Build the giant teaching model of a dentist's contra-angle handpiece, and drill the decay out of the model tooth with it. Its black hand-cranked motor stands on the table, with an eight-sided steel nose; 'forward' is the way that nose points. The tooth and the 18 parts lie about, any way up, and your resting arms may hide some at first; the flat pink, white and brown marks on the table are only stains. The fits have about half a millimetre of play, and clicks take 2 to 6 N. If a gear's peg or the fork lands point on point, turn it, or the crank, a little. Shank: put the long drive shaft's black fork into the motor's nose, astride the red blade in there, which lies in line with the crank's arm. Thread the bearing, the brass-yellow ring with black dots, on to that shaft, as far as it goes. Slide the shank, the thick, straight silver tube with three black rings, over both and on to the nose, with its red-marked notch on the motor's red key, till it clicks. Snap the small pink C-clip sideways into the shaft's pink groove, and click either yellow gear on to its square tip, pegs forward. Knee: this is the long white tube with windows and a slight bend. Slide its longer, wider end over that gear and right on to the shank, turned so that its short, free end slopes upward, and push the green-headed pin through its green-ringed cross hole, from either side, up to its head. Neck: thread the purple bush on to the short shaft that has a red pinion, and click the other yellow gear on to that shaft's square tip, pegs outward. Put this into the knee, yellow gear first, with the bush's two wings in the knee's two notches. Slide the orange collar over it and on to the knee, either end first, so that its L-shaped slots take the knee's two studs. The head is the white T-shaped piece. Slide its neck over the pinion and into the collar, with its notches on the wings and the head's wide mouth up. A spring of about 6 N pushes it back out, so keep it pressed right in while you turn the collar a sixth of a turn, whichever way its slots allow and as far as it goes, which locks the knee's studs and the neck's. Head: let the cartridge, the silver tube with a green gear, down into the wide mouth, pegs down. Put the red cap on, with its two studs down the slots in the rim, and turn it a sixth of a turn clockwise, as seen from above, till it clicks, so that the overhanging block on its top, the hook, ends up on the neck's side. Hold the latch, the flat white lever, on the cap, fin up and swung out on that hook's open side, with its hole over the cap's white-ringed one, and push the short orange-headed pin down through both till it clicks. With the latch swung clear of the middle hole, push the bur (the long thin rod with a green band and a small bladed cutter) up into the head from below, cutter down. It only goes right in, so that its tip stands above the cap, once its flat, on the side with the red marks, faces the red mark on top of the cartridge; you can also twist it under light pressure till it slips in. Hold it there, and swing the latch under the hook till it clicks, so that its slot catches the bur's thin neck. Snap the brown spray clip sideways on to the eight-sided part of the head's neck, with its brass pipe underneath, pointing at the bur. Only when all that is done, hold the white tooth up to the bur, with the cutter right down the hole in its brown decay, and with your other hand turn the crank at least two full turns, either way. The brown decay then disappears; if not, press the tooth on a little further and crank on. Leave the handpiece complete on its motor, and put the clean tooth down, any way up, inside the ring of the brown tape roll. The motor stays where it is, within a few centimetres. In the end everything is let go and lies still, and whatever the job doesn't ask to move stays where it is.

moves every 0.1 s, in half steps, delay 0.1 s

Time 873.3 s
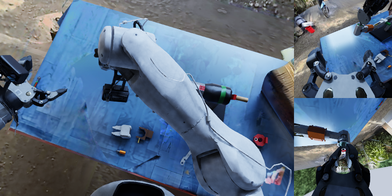C572 R472657336471588537405469499013e542623256 L433654324558531575575513436120e355606215

hold
R498498499496512501490
R499496498491524505490
R499496498487530506490
R500494500485530506490
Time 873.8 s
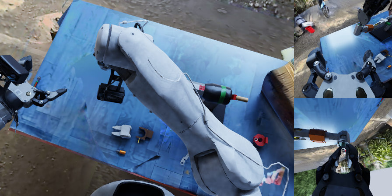C572 R473657336474589537406468514013e539623255 L433654324558531575575513436120e355606215

R493502498491516505490
R490512494493506506490
R495512497
R495512497
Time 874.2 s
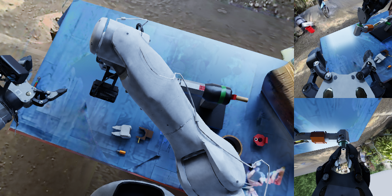C572 R472657336475590535408466522013e533625254 L433654324558531575575513436120e355606215

R495514497
R496510499
R496506499
R500500500
